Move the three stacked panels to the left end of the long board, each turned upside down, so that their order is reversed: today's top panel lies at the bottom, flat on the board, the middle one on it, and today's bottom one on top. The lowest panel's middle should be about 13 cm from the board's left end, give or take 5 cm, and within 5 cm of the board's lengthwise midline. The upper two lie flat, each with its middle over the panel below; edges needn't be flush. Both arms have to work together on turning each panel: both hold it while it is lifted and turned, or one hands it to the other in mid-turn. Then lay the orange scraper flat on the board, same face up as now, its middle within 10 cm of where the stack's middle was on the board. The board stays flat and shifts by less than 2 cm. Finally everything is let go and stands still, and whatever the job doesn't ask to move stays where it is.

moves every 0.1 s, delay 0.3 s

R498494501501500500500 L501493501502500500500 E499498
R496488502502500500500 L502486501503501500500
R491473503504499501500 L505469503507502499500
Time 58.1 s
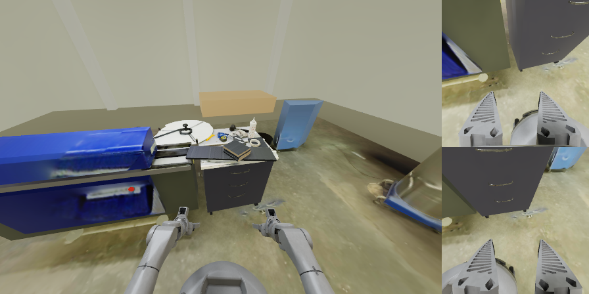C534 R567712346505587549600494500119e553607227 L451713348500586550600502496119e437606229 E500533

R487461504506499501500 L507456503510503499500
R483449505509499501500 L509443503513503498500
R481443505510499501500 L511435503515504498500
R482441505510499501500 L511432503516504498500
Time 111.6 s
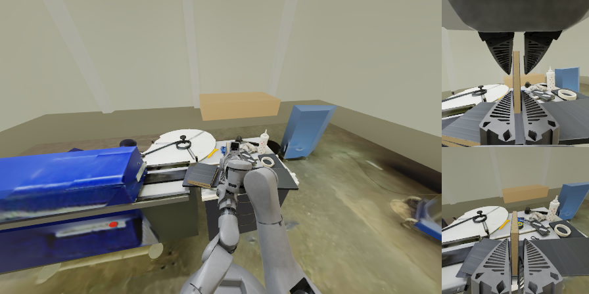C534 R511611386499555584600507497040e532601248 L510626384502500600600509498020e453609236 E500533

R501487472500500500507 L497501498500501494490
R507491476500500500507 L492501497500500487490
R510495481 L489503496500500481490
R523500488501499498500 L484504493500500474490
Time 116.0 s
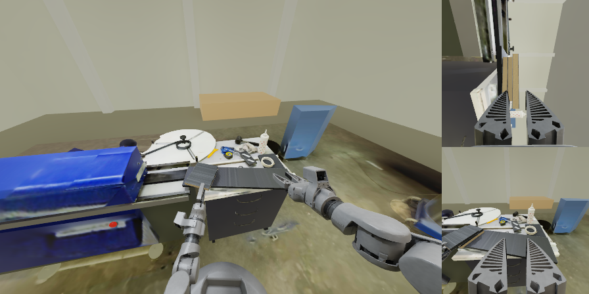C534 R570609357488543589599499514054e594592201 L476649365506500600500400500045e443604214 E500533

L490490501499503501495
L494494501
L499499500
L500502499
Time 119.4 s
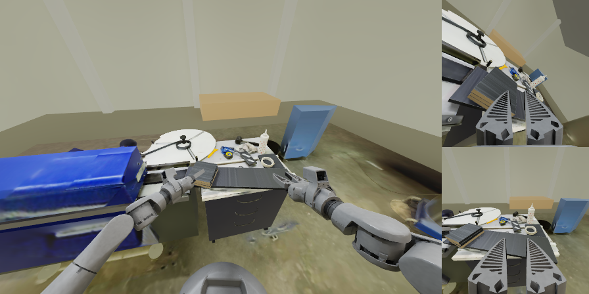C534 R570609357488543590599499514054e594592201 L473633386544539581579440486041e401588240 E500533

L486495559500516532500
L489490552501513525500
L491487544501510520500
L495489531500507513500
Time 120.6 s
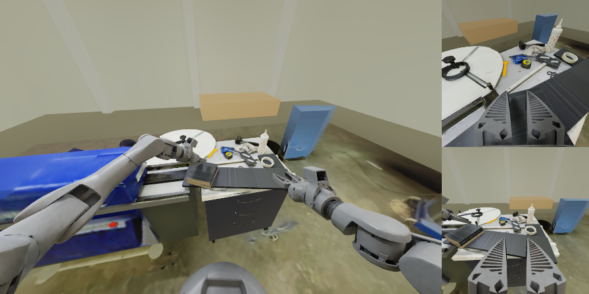C534 R570609357488543590599499514054e594592202 L471637418533570563588501453047e402566293 E500533

B516501500
B520501500
B522501500
B522501500
B523501500
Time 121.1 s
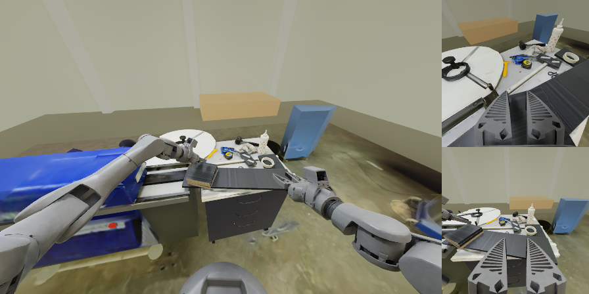C534 R570609358488543590599499514054e594592203 L471637419533570563588501453047e402566294 E500533

B522501500
B522501500
B522501500
B522501500
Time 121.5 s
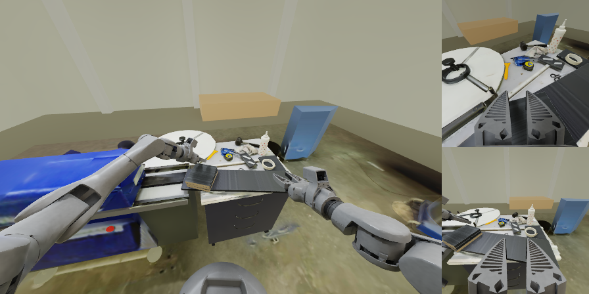C534 R571611357488543589599499514054e595594202 L472639418533570563588501453047e403567293 E500533

B523501500
B523501500
B523501500
B522501500
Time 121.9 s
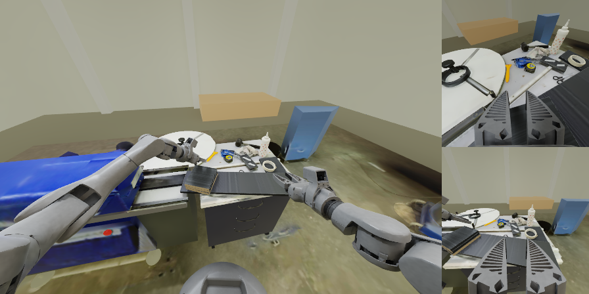C534 R570611357488543589599499514054e595594202 L471639417533570563589501454047e402567292 E500533

B522501500
B522501500
B522501500
B522501500
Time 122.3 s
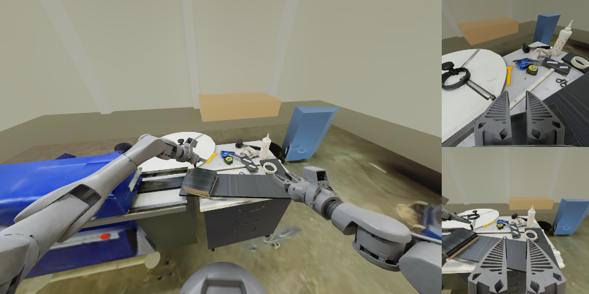C534 R567610358488543589599499514054e591593203 L468638418533570563588501453047e399566294 E500533

B522501500
B523501500
B523501500
B523501500
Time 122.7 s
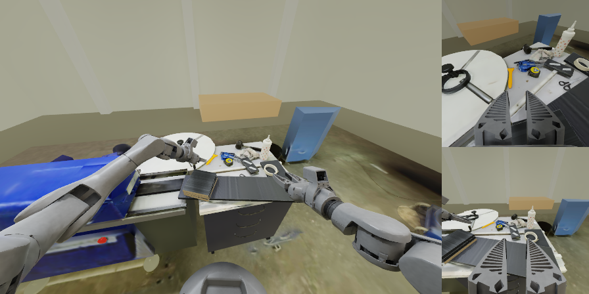C535 R568611355489543590599499513054e591593200 L469639416533570563588501453047e399567292 E500533

B522501500
B522501500
B522501500
B522501500
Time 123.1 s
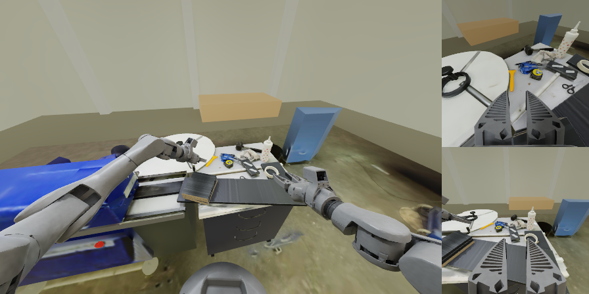C534 R572608359488543589599499514054e596591203 L472636419533570563588501453047e404564295 E500533

B522501500
B522501500
B522501500
B523501500
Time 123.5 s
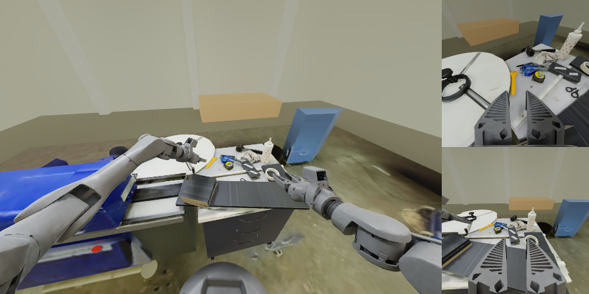C535 R570613356488543590599499513054e594596201 L471641417533570563588501453047e402569293 E500533

B518501500
B513501500
B508501500
hold
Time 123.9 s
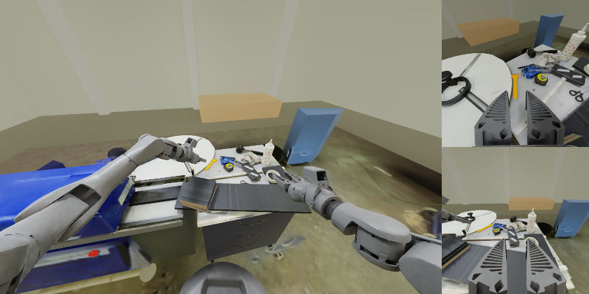C534 R570611358488543589599499514054e595594202 L470639418533570564589501454047e402567292 E500533

hold
hold
hold
L502507502
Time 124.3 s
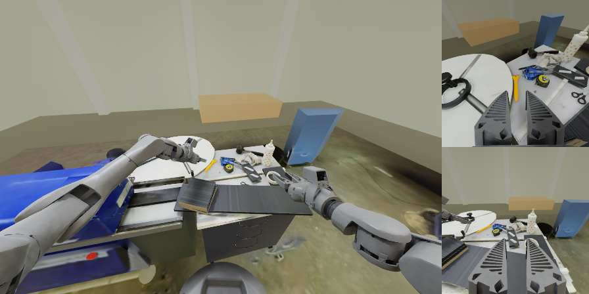C534 R569609356487543589599499515054e594592201 L469637416532570564589501454047e402566291 E500533

L503513505
L507529510500499499489
L510542515500499499489
L512548515500499499488
L511544517500499499495
L509532512
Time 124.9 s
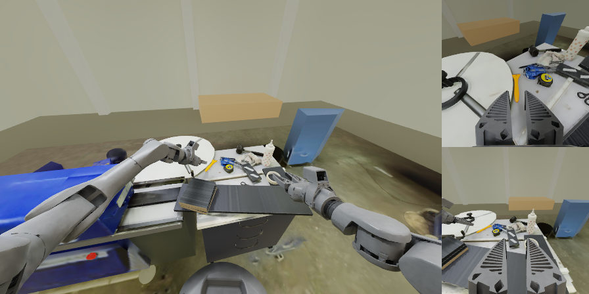C534 R569609356487543589599499515054e594592201 L471649419532570564589501454035e406568293 E500533

L506519509
L503508505
L501502502
hold
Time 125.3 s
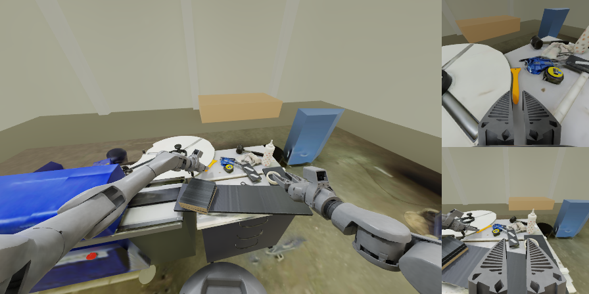C534 R569609356487543589599499515054e594592201 L474663424532570564589500455029e413571297 E500533

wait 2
L501501501
L502503502
L503505503
L503505504
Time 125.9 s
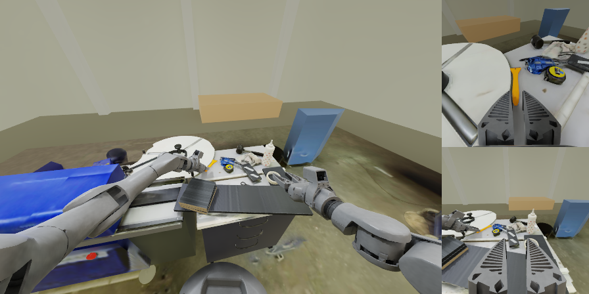C534 R569609356487543589599499515054e594592201 L475664424532570564589500455029e415571298 E500533

L502504504
L502504503
L502502502500500500471
L501500501500500500471
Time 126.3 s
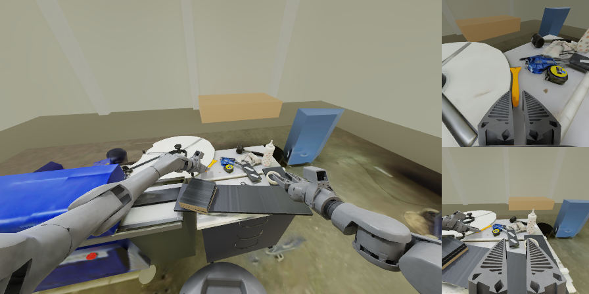C534 R569609356487543589599499515054e594592201 L475666426532570564589500455029e417572300 E500533

L500499500500500500483
L500500500500500500483
L500500500500500500483
hold
